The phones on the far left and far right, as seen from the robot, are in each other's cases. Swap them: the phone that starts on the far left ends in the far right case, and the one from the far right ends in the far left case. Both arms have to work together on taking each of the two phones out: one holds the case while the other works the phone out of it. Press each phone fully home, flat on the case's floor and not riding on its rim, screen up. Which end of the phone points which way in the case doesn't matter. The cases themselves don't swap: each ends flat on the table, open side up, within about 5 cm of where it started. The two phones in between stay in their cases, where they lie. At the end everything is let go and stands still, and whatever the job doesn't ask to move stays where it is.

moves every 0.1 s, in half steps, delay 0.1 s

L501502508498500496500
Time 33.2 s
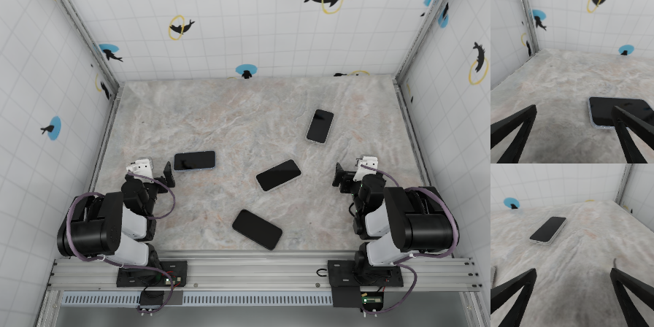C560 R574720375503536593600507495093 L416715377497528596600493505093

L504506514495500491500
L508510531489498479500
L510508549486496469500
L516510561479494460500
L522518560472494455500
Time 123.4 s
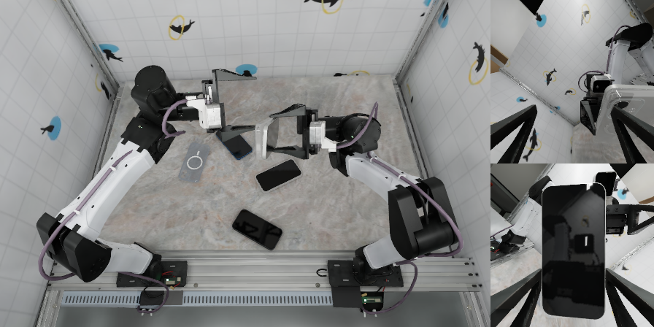C560 R507646354402488485498429571075 L500618354600494497502573432092

R543530509524530499490 L484536482514490531500
R559534517532540498490 L491542479521486536500
R565544522533546494490 L498562480523482541500
R563544524535548494490 L500584484524478545500
R545526519532536494490 L489568491517480536500
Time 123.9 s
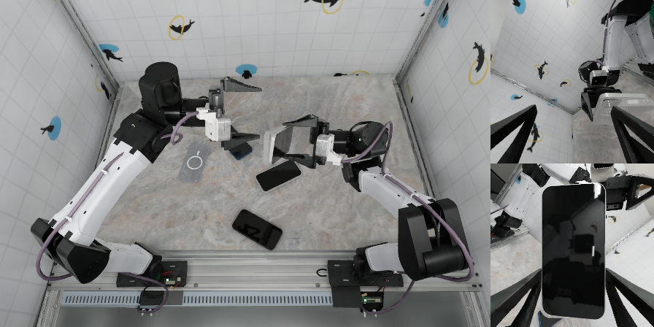C560 R516657356400492503508427568075 L503625352599512502492579439092

R545528519531536492490 L487568496520478532500
R551534520533538490490 L489568495526474531500
R544524513531532490490 L489554493523480523500
R544522511533532488490 L492568499523478523500
R546522510534534486490 L493576511523474521500
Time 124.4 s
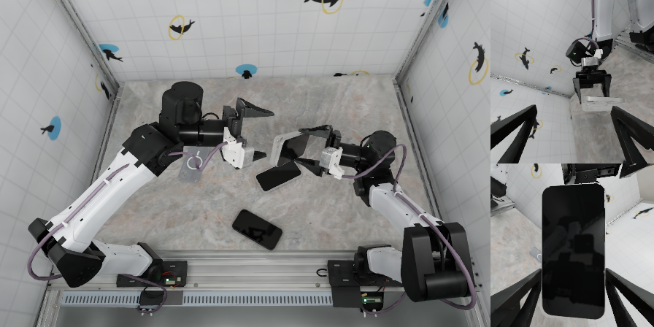C560 R524668360403498526518422560075 L506638349594531515481583448092

R545518508533530488490 L493568511522476517500
R545520508533532486490 L500558514526474513500
R546518510532532484490 L501548524531472508500
R541512507532530484490 L501540522531474504500
R543510509534530484490 L504542530531472502500
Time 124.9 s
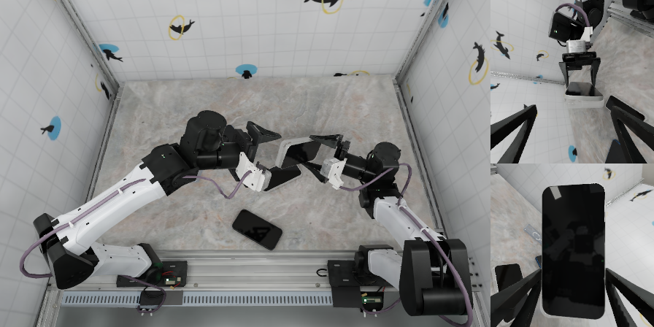C560 R533679363411504546523418552075 L510657347585544529472584454092

R544512511534530482490 L506540535532470498500
R544510511532528482490 L506536535530472496500
R539500509532524482490 L511534539528470497500
R533490508532520484490 L513526543526470497500
R527484505533518486490 L513528541524470497500
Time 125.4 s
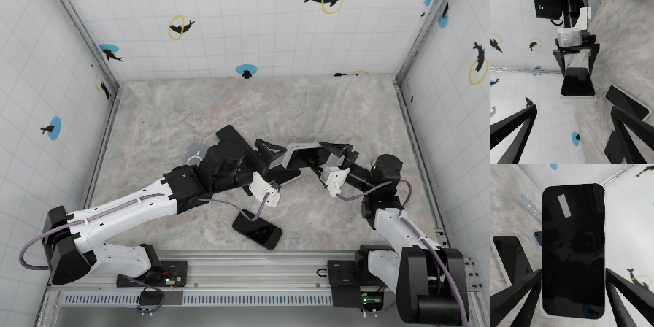C560 R541689365423511563525414545075 L514669348577544545472588462092

R518474502531510488490 L502518536518476496500
R512462502531506490490 L500508536515478494500
R508454503531502492490 L504500534511480493500
R506454499530500494490 L507504527509482495500
R504456498530498494490 L505508526507484495500
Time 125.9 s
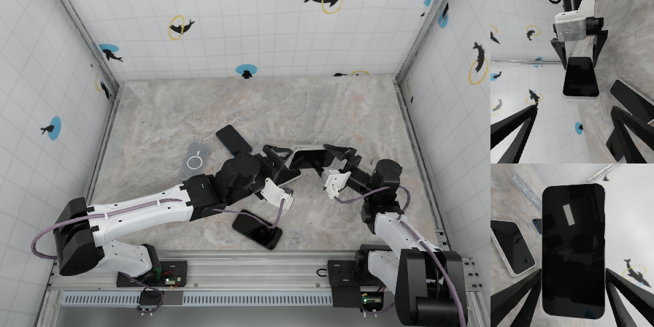C560 R544693366429514569524412542075 L518675351570542558473591467092

R504456498530498494490 L501500524505486493500
R501452496530496494490 L501494526505488491500
R500450496530496496490 L503494526503490490500
R498448496530496496490 L507494525503492490500
R498448496530496496490 L505488522501494490500
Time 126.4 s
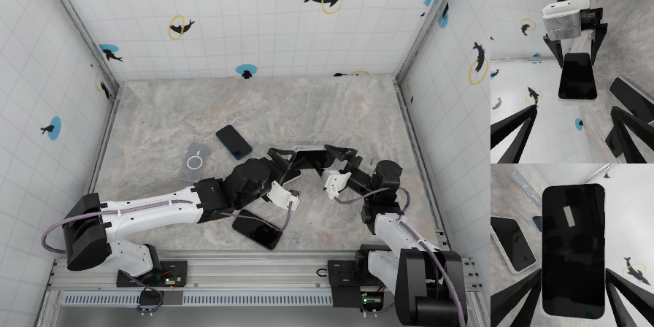C560 R545694366431515571524412542075 L520679352566542562472591469092

R498446496530494496490 L502482520501494488500
R496446497530494496490 L498476518501494488500
R495446495530494496490 L498474518500496486500
R495446495530494496490 L498474518500496486500
R495446495530494496490 L500474518500496486500
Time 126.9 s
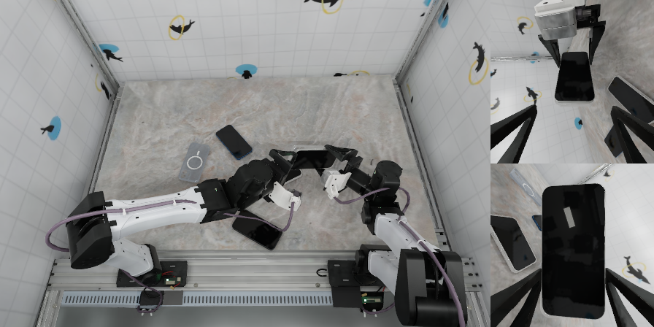C560 R545694366431515571524412541075 L520680353565543563471590469092

R495448495528492497490 L498474518500496486500
R495450495528492497490 L498476518500496486500
R495450495528492497490 L498476516501496488500
R495448495528492497490 L498476516501496488500
R495448495528492497490 L498476518501496488500
R495448495528492497490 L498476518501496488500
R495448495528492497490 L498476518501496488500
R495448495528492497490 L498476516501496488500
R493450495526492497490 L498476516501496488500
R493454495526492497490 L498476516501496488500
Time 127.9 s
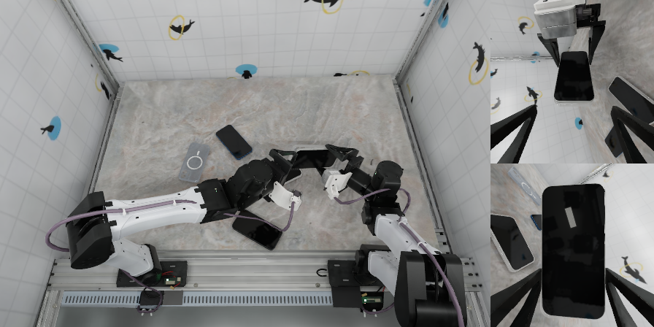C560 R545693366432514572524411540075 L520680353565542563471591469092

R493454495524492497490 L498476518501496488500
R493454495524492499490 L498476518501496488500
R493454495524492499490 L498478516501496488500
R494456497524492499490 L498480514499498488500
R493456495524492499490 L498480514499498488500
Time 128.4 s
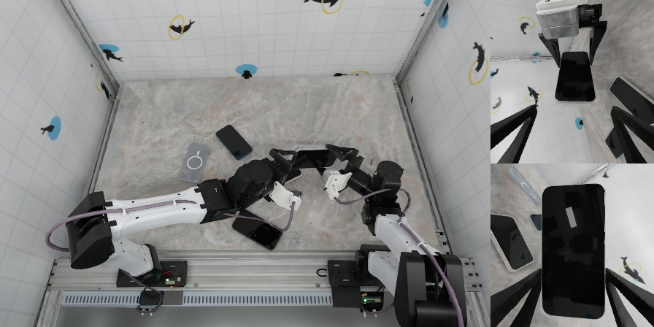C560 R545693366432514572523411539075 L521679353565541563472591469092

R493456495524492499490 L498482514499498490500
R493456495524492499490 L499482512499498490500
R493456495524492499490 L499482512499498490500
R493456495524492499490 L498482512499498490500
R494458497522492499490 L498482514499498490500
R494462497520494498490 L498482514499498490500
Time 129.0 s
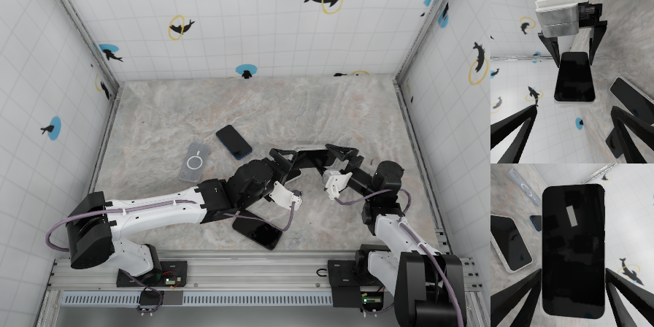C560 R545692366431512571523410538075 L521679353565541563472591469092

R496468499516496498490 L498482512499498490500
R498472500514498498490 L499482512499498490500
R498476502512498499490 L499482512499498490500
R498478502512500499490 L498482512499498490500
R500478504512500499490 L498482514499498490500
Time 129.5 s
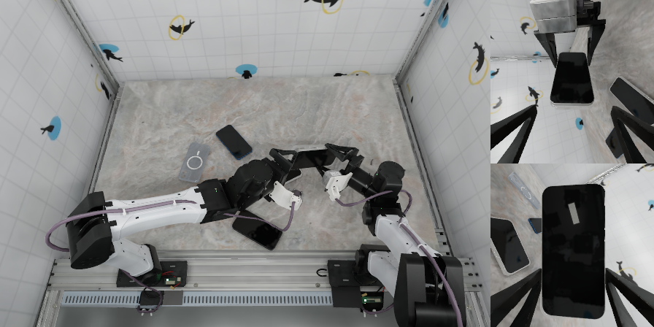C560 R544690366429510570522409536075 L521679353565541563472591469092

R500478504512500499490 L498482514499498490500
R500478504512500499490 L498482512499498490500
R500478504512500499490 L499482512499498490500
R500478504512500499490 L499482512499498490500
R500480504510500499490 L498482512499498490500
R500484502508500499490 L498482514499498490500
R500484502508500499490 L498482514499498490500
R500484502508500499490 L498482512499498490500
R500484502508500499490 L499482512499498490500
R500484502508500499490 L502484514499498490500
R500484502508500499490 L504484518499498490500
R500486502508500499490 L513488525499498490500
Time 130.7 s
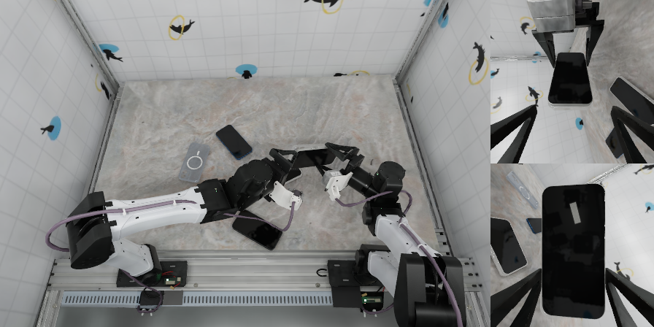C560 R544689366429509570522408534075 L521679353565541563472591469092

R500488502506500499490 L522490530499498490500
R500492502 L526492533499498490500
R500494502 L524492533499498488500
R500494502 L518488532501498488500
R500496502 L516486532501498488500
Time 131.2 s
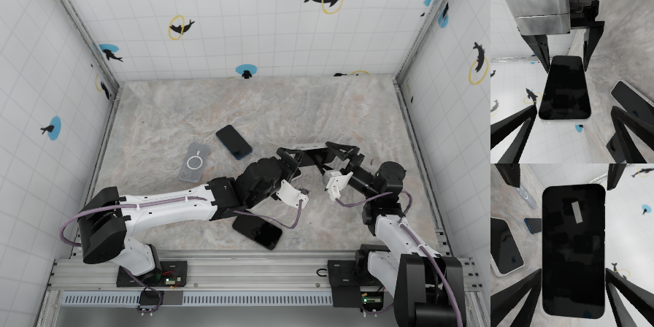C560 R544688366429507570522408532075 L525682355565542563472591469092

R500496502 L514484531501498488500
R500496502 L514484531499498490500
R500496502 L512486529499500490500
R500496502 L512484529499500490500
R500496502 L509488527499500490500
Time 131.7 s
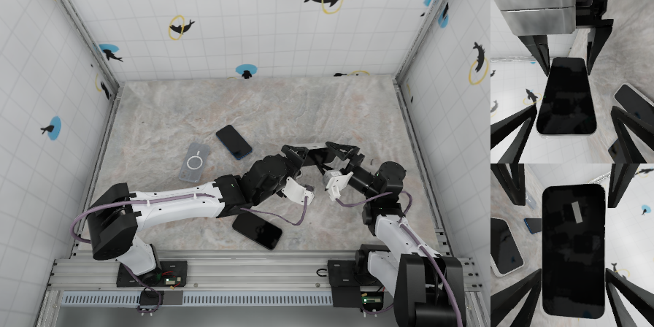C560 R544688366429507570522408531075 L528682358565541564473591469092

R500496502 L507488523499500490500
R500496502 L502484520499500490500
R500496502 L500482520499500490500
R500496502 L500482518499500490500
R500496502 L500482518499500490500
R500496502 L500482518499500490500
R500496502 L500482518499500490500
R500496502 L500482518499500490500
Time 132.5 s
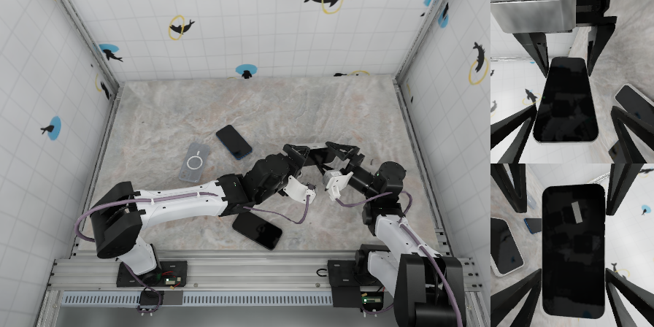C560 R544688366429507570522408531074 L529683359565541564473591469092

R500496502 L500486514499500492500
R500496502 L503490506499502494500
L504496500
hold
hold
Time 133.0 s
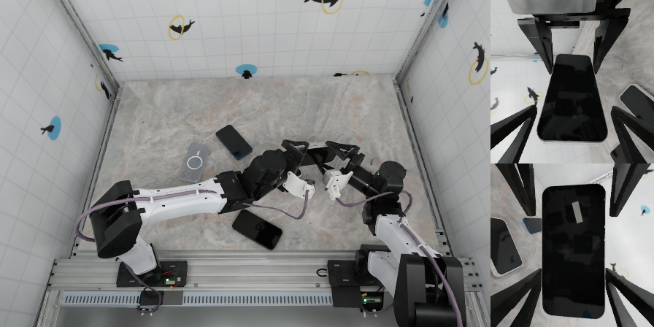C560 R544688366429507570522407531075 L529681361565539565476592469092

hold
hold
hold
hold
L500500498
hold
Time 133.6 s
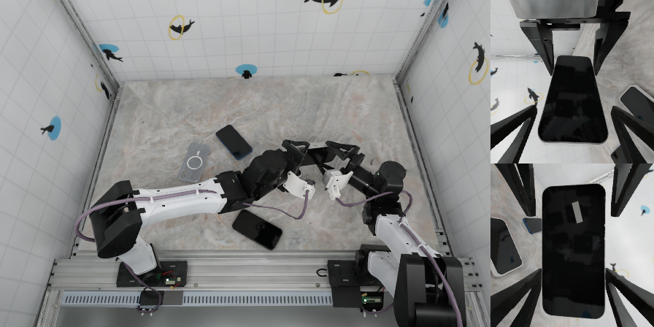C560 R544688366429507570522407531075 L529681361566539564476592469092

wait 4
L500500498500500500460
L500500498500500500460
L500500498500500500460
L500500498500500500460
L500500498500500500460
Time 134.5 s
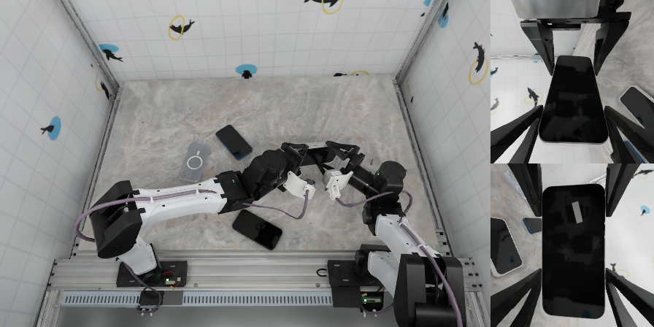C560 R544688366429507570522407531075 L530681361566538564477592469075

hold
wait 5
L498502500500500500514
L498500500500500500509
L498500500500500500507
hold
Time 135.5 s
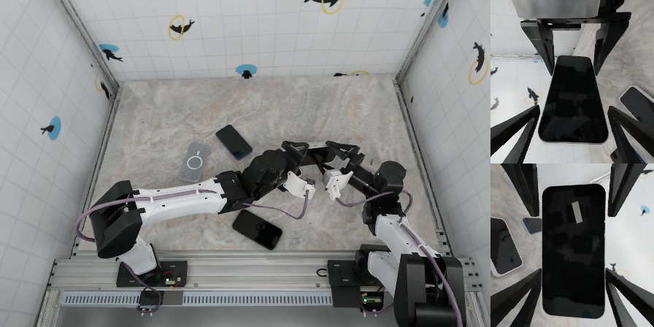C560 R544688366429507570522407531075 L530681361566538564477592469084

hold
hold
hold
L500500498
L500500496
L500500496
L500500496
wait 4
L498500498
L500500496
L499500494
L501500492
L501500494
L500500496
hold
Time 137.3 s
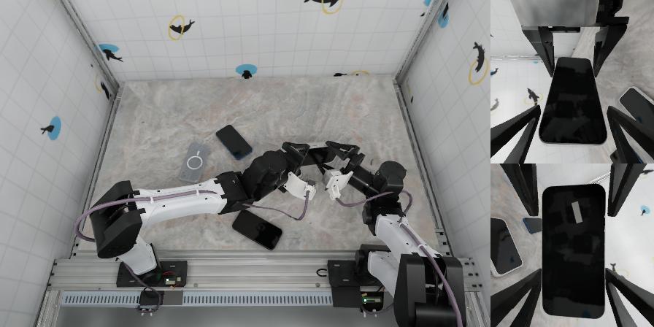C560 R544688366429507570522407531075 L530681360567538564477592469083

hold
L498500498500498500460
L498500498500498500460
L498500498500498500460
L498500498500498500460
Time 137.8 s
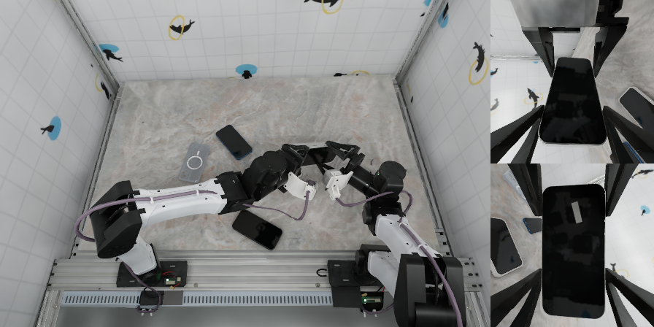C560 R544688366429507570522407531075 L530681360567538564477592469071

L498500498500498500460
hold
hold
hold
hold
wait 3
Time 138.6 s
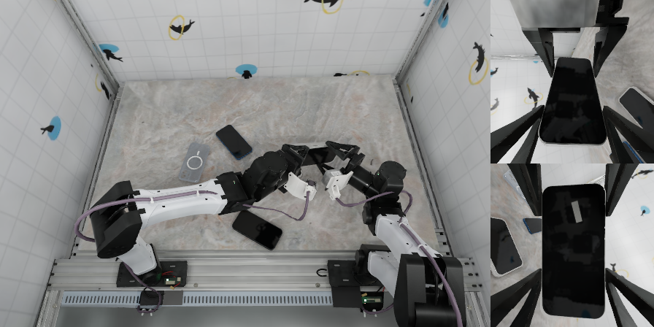C560 R544687366429507570522407531075 L530681360566538564477592469071

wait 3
L500500498496498500490
L501498496494496499490
L501500494494494499490
L505498491494490501490
L507498491496488500490
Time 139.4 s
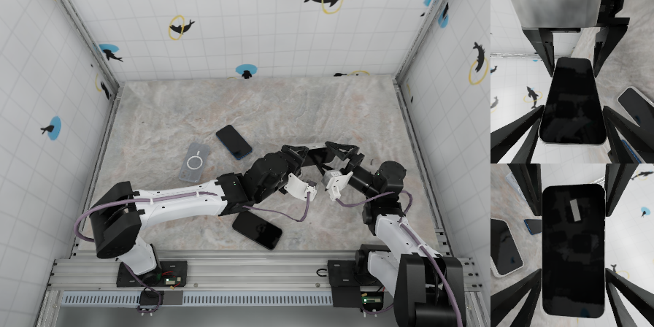C560 R544688366428507569521407531075 L530681359565539565478592467071

R502500504 L509496493496486502490
R505500505 L511496495498486502490
R507500507 L513496494498484502490
R509500509500508500490 L514498498500488502490
R509500511502508498490 L514498502500488500490
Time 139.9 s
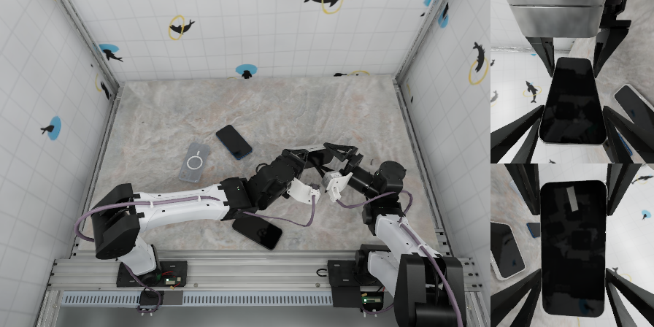C560 R543688365426507567521408532075 L529681357559540570479592466071

R509500511502508498490 L515498504500492500490
R511500511500510500490 L513498504
R511500511500508500490 L513498506
R509500511500508500490 L513498506
R509500511500508500490 L513498508
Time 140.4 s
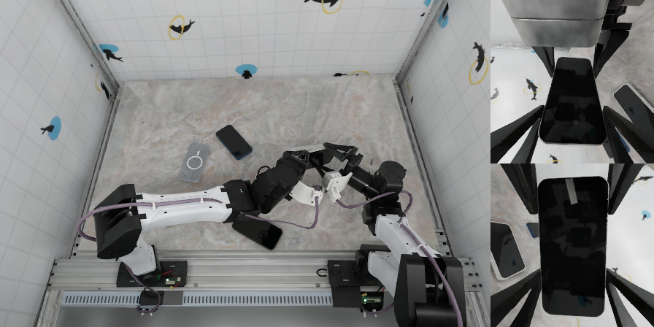C560 R543688365426507567521408532075 L529681356557540572480592466071

R511500511500508500490 L511498509
R509500511500508500490 L511498509
R509500509500508500490 L511498509
R509500509500508500490 L513498506
R509500509500508500490 L511498507
R507500507500506500490 L509500507
L507500507
L507500507
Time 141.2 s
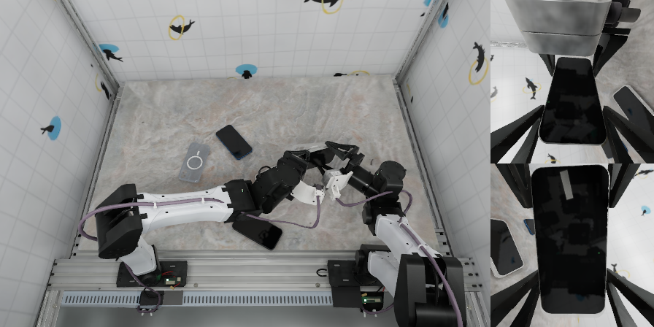C560 R544688366429507570522408532075 L530680356556540572482592464071

L507500507
L509500507
L509500507
L507500505
R498500496 L505500505
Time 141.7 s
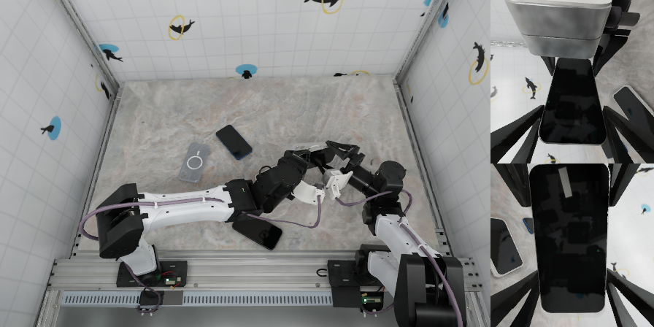C560 R544688366430507571522408532075 L530680356556540573482591464071

L505500505
L505500505
L505500505
L505500505
L505500505
L502500504
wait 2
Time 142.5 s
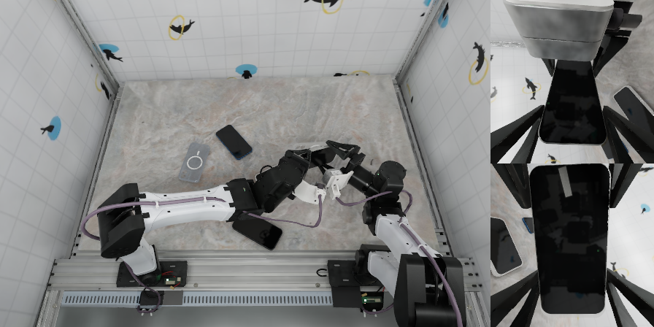C560 R545687366430507571522408531075 L531680356556540573482591464071

hold
hold
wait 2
L498500498
L494498497
L485494490
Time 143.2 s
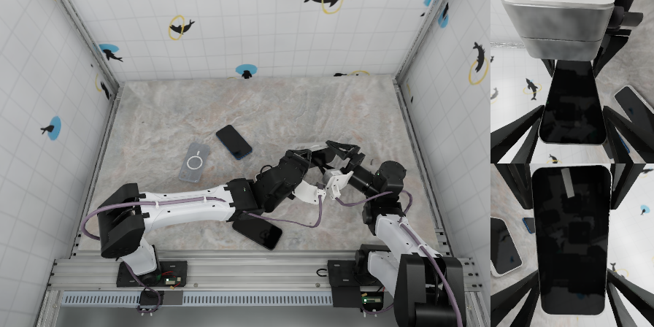C560 R545687366430507571522407531075 L531680356556540573480592465071

L474492485
R502502500 L463486478
R504504501 L450482472
R515506508 L439476465
R526512515 L433476462
R534514518 L428474459
R532514516 L429474461
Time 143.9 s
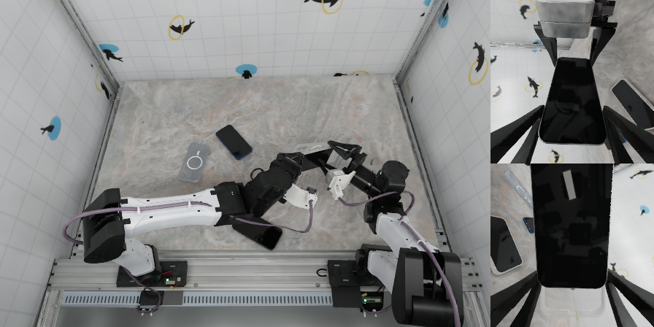C560 R547688367429507570522408531075 L524677352556540572479591465071

R526508511 L437476465
R517506508 L444476473497498494490
R515506506 L453480476497496494490
R513508506 L455486479497496494490
R513510504 L461488479497496492490
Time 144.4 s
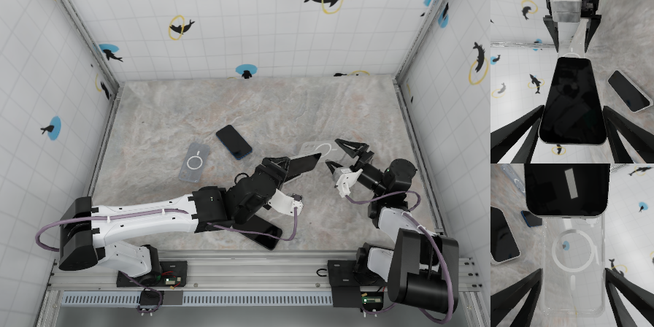C560 R552689369429506571522407530075 L515673347556541572477591466071

R511510505 L464490482497496492490
R509510505 L470490486497496492490
R507510505 L470488488499496490490
R509512505 L470488488499496490490
R511512507 L468488486499496490490
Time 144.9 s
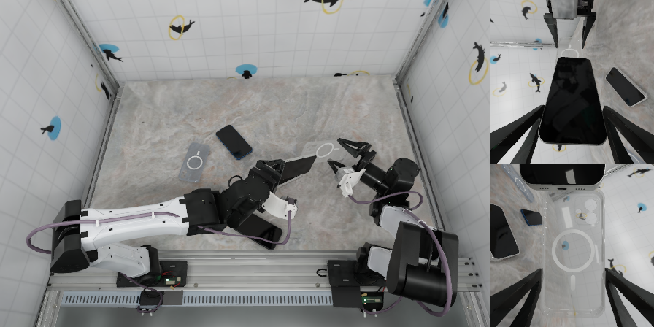C560 R553689369429505570522407529075 L512672344556542572476591466071

R509512507 L472486487499496490490
R507512505 L479490491497496490490
R504512503 L481494492497496490490
R504512503494502501490 L483494494497496490490
R502512504494502501490 L485494494497496490490
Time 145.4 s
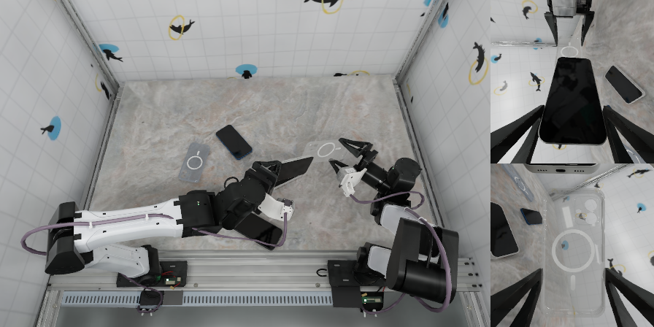C560 R554689370429505570521407528075 L510672343556542572476591466071

R502512504494502501490 L485492494499496490490
R502512504494502501490 L485492494499496490490
R502512504492502501490 L485492494499496490490
R502512504492502501490 L485492496499496490490
R502512504492502503490 L485492496499496490490
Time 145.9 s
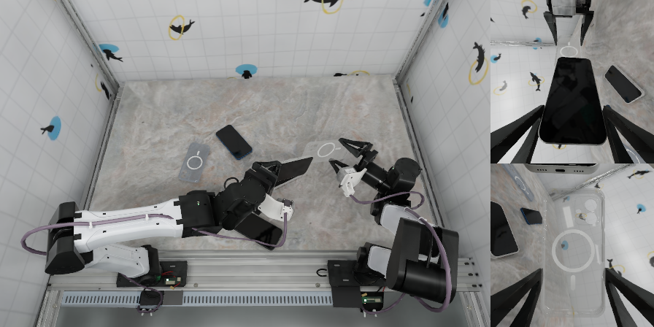C560 R554689370429505570521406528075 L510672343555542572476591466071

R502514504492504503490 L485492496499496490490
R502514504490502503490 L487492496499496488490
R502516504490504503490 L487492496499498488490
R502516504490504503490 L489490495499498490490
R502516504490504503490 L494488497499498490490
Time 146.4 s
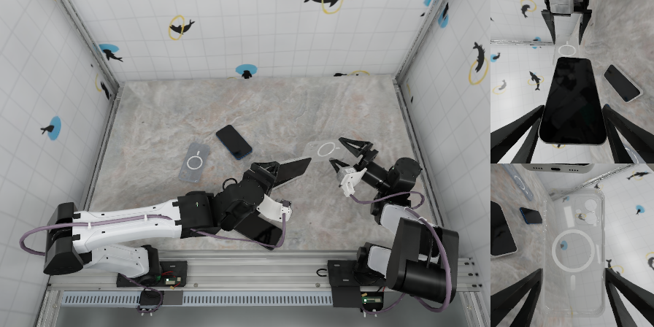C560 R554689370429504570520406527075 L509672343555542572476591465071

R502516504490504503490 L494486497499498490490
R502516504490504503490 L494486497499498490490
R502516504490504503490 L494488497499498490490
R504516503490504503490 L494486497499498490490
R504516503490504503490 L494486497499498490490
R502514502490502503490 L494486497499498490490
R502514502490502503490 L494488497499498490490
R502514502490502503490 L494488497499498490490
R502514502490502503490 L496490497499498492490
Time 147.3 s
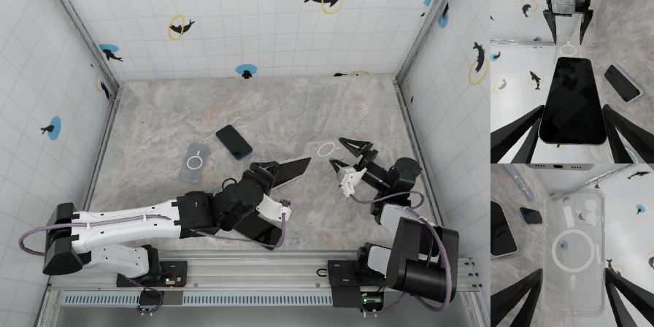C560 R554689370428505570520406527075 L509672343555542572477591465071

R502514502490502503490 L498494498499498494490
R502514502490502503490 L498496498499498494490
R502512500492502503490 L498496498
R502508500 L498496498
R502504500 L498496498
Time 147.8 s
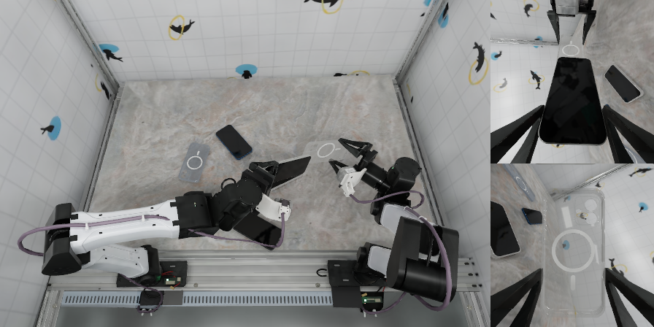C560 R554690370428506570521407529075 L508671343555541572478591465071

R502504502 L498496498
L498496498
L498494498
L500492500
L500494500
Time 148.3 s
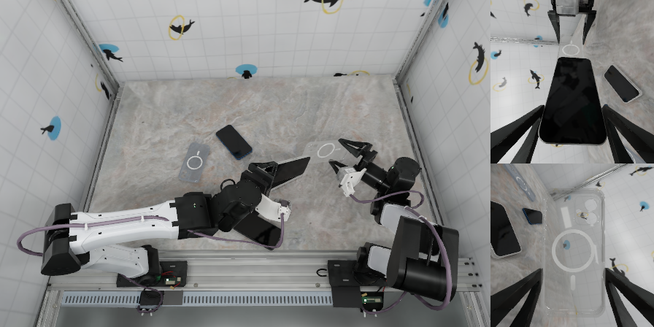C560 R554691370429506570521407530075 L508671343555541572479591464071

L500496500
L500496500
L500494500
L502494502
L502494502
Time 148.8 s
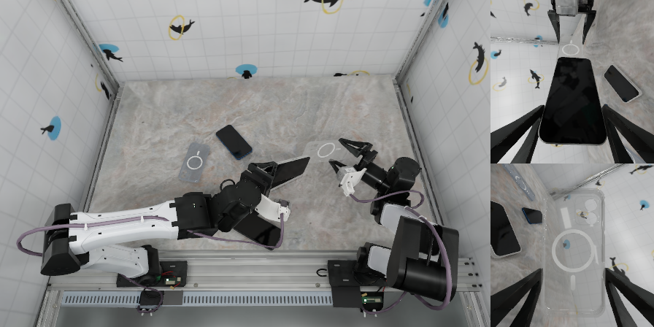C560 R554691370429506570522407531075 L508672343555541572479591464071

R501502506496502502490 L491496507497498494490
R501502512493502505490 L479498513495494493490
R505504526483506510490 L455504526486486488490
R507502537475510513490 L434510536480480486490
R506498535479510511490 L441516531480484488490
R504504536475510513490 L438526522476484489490
